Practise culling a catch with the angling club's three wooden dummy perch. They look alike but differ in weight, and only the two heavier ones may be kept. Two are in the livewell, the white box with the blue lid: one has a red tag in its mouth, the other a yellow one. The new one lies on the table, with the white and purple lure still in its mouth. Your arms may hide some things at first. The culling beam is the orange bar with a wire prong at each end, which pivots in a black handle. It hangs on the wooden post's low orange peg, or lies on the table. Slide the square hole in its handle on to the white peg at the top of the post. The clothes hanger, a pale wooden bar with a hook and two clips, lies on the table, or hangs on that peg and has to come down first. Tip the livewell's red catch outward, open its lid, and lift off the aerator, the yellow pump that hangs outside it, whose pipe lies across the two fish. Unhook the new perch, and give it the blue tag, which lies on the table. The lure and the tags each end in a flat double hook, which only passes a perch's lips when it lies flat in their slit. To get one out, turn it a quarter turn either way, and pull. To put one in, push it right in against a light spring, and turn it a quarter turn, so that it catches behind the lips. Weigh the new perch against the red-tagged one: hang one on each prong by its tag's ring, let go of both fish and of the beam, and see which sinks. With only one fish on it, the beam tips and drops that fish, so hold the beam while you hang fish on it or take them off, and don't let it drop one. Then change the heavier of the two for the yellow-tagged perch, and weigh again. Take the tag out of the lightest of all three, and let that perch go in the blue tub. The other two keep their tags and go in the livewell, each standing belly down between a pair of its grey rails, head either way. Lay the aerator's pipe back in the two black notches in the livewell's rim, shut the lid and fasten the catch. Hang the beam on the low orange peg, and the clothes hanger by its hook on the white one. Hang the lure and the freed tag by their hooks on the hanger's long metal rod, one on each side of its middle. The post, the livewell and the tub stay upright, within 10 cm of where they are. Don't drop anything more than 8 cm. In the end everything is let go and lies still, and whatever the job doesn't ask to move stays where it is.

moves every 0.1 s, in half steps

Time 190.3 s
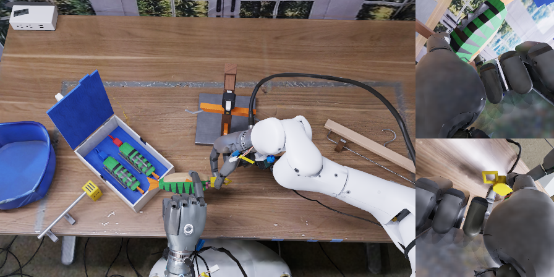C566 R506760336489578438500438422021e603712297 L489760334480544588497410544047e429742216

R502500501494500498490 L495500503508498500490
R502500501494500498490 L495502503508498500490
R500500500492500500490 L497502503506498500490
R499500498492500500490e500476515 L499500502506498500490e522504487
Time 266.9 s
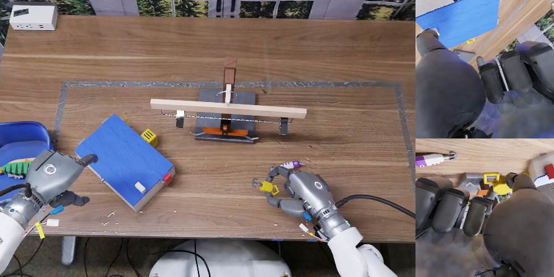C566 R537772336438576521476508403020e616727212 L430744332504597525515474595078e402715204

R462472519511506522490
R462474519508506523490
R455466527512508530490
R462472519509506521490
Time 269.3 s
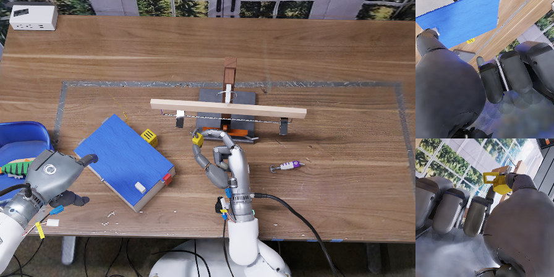C566 R495746357414494551449504414019e569751236 L430744332504597525515474595078e402715204

R513494522
R513494522501502502490
R513494522503502505490
R511494520503504505490
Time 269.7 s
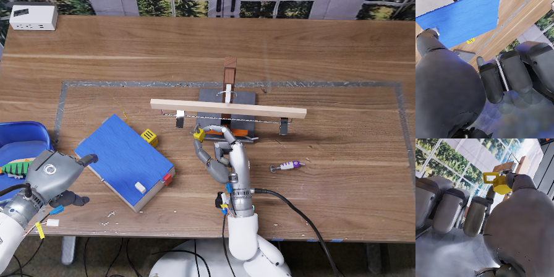C566 R496746360414491551448504414019e568751239 L430744332504597525515474595078e402715204

R510496515
R508494508
R509496506
R509496505
R509496505
R509496505
R509496505
R509496505
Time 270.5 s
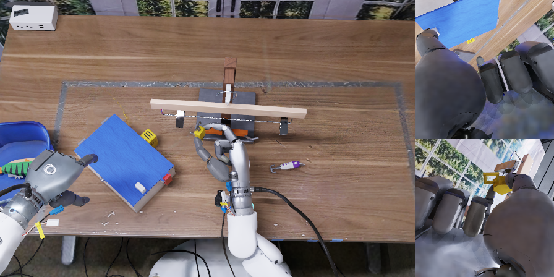C566 R497746361415490552448504415019e568751240 L430744332504597525515474595078e402715204

R507496504
R505498504
hold
hold
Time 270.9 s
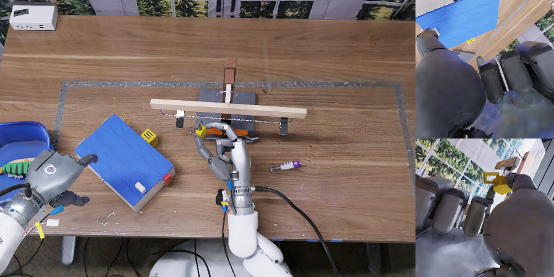C566 R497745361415490552447504415019e568751241 L430744332504597525515474595078e402715204

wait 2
R509504511
R517508521
R518506526
R516502523
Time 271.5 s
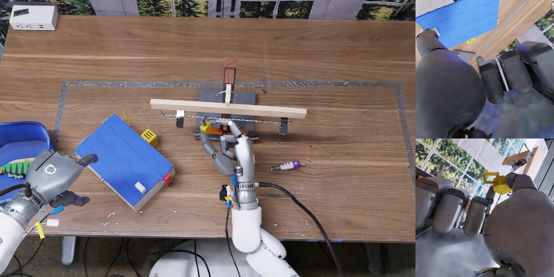C566 R500746365415490552447503415019e568750243 L430744332504597525515474595078e402715204

R513502520
R514506518
R506512510
R501514502
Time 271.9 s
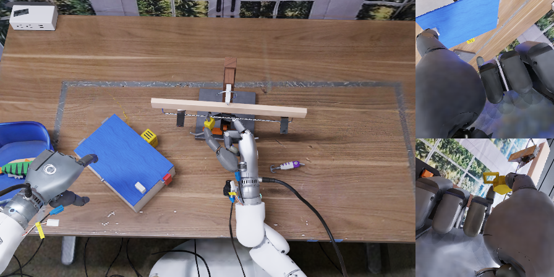C566 R502747368416490553447504415019e569750246 L430744332504597525515474595078e402715204

R501516498
R497514495
R495514495
R493514494
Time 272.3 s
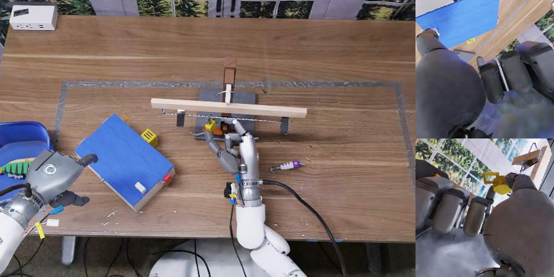C566 R503750367416490553447504415019e569750247 L430744332504597525515474595078e402715204

R495508496
R494504498
R494502498
R495502496
R497504497
R497502497
R497502497
R496502499
R496502499
R497504497
R497504497
R496504499
R496502499
R496502499498498499520
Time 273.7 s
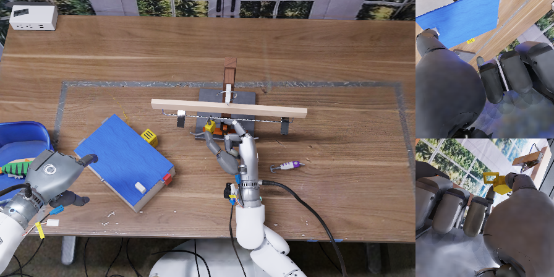C566 R502750367415490552447504415020e568750247 L430744332504597525515474595078e402715204

R497502497498498499520
R499502498498500499516
R499504498
hold
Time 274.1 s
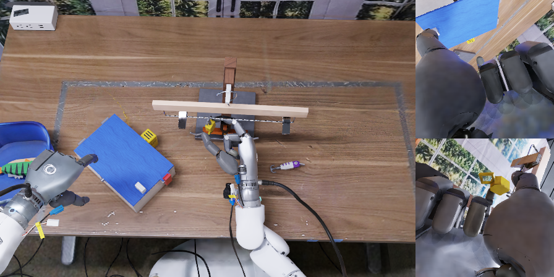C566 R502750367415490552447503415035e569750247 L430744332504597525515474595078e402715204

hold
hold
R518504486
R538506475
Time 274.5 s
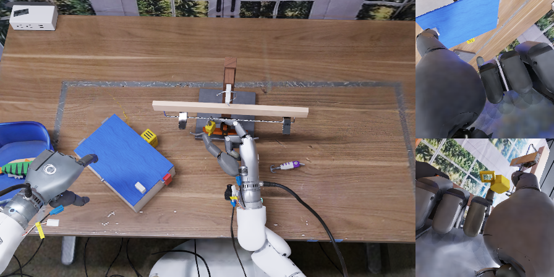C566 R504751365415490552448503415035e570750244 L430744332504597525515474595078e402715204

R536508452
R520504433
R507504444
R520510449497494487500
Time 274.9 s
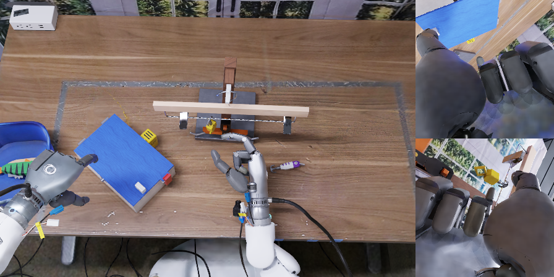C566 R508752355415492551448503414035e575750234 L430744332504597525515474595078e402715204

R532508444495490474500
R528506460497494482500
R529504471497492481500
R538508475494488469500
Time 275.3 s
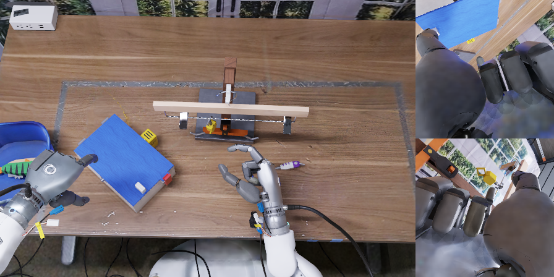C566 R514754348411509545456509411035e587747225 L430744332504597525515474595078e402715204

R555508474493488465500
R550504470493488465500
R549508474493486465505
R550506476495486465505
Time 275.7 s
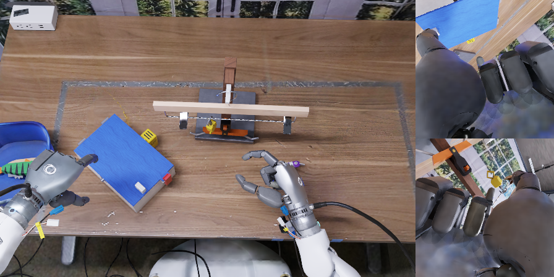C566 R523756342413533535467514406037e604739219 L430744332504597525515474595078e402715204

R552510483493486465500
R549512487493486465500
R549514495495486464500
R548516499494486463500
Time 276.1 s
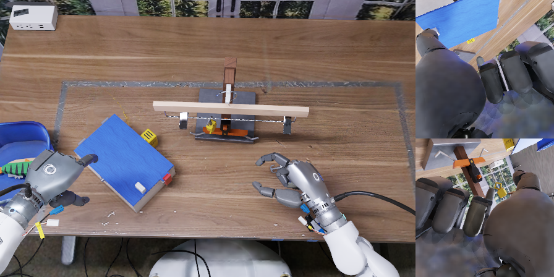C566 R533760340421557524481515403039e617730219 L430744332504597525515474595078e402715204

R549518509494488463500
R548520513495488465500
R548524523495486465500e545458548
R549528534494486463500e540460559
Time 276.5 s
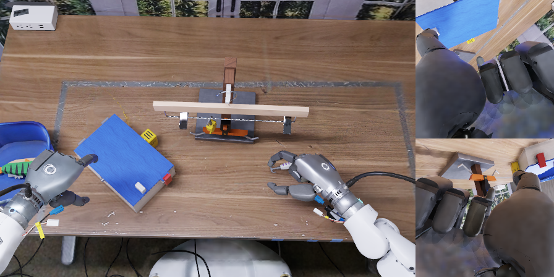C566 R542765342436576513495513401039e626721226 L430744332504597525515474595078e402715204

R550530545494486463500
R547528548495486465500
R548530551495486464500
R547532548495486464500
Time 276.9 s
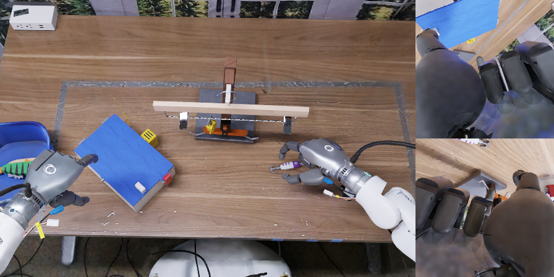C566 R552773351457590503508508401039e630716239 L430744332504597525515474595078e402715204

R545530548495486465500
R540526544496488470500
R528516535498492479500
R515520521499496487500
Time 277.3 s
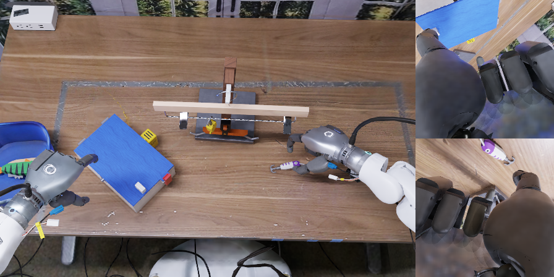C566 R559778358474597498516502401039e630715249 L430744332504597525515474595078e402715204

R505526512498496491500
R502530507498498493500
R502522509
R503518505499498496500
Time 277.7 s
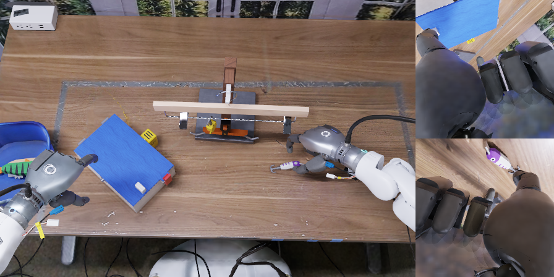C566 R559783359479598497517501402039e629717252 L430744332504597525515474595078e402715204

R501516504
R501514504
R501516504501498498500
R503516505499498496500
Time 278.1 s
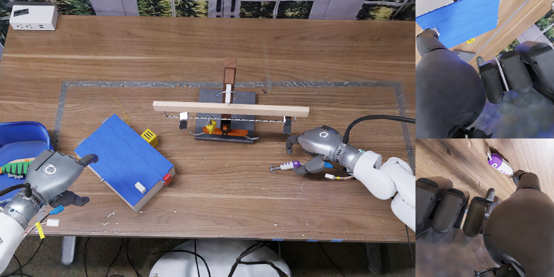C566 R560786359481598496519500402039e628718253 L430744332504597525515474595078e402715204

R501510504
R499504502
hold
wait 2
R496516501501504496500
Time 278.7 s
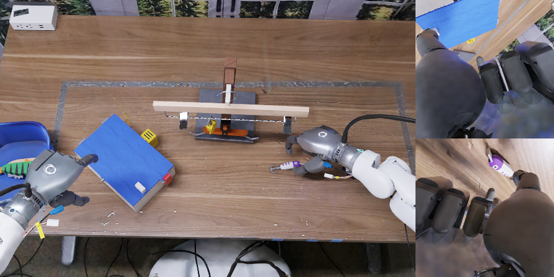C566 R560787360482598496518500402039e627718253 L430744332504597525515474595078e402715204

R494528500502508492500
R487528494502506494500
R488524492
R493520496
